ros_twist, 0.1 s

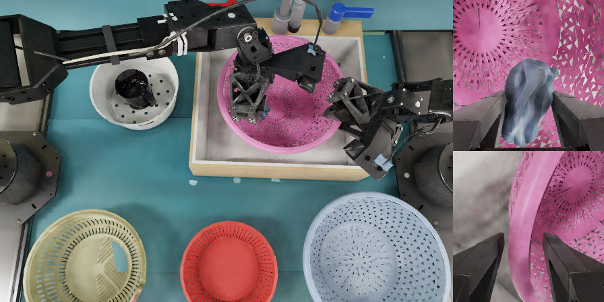R 104 -214 102, 22 41 -89, 44 77 46, 30. L 130 -58 110, -16 -20 -97, -96 25 10, 34. Camera -129 3 677, 28 0 -96, 0 -100 0

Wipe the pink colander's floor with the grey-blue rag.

right_twist: {linear: {x: 0.000, y: 0.000, z: 0.000}, angular: {x: 0.00, y: 0.00, z: 0.00}}
right_gripper: {position: 0.031}
left_twist: {linear: {x: -0.043, y: 0.088, z: 0.098}, angular: {x: 0.00, y: -0.08, z: 0.43}}
left_gripper: {position: 0.000}
